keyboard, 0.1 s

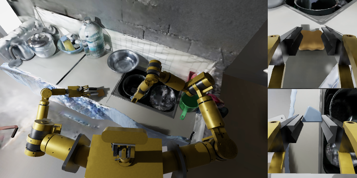R 11 962 533, -23 95 23, 39 -13 91, 35. L -311 1118 686, 84 45 31, 35 0 -94, 36. Camera 1330, 1 84 54, 100 -1 0

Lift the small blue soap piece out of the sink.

R> a1 s1 x4
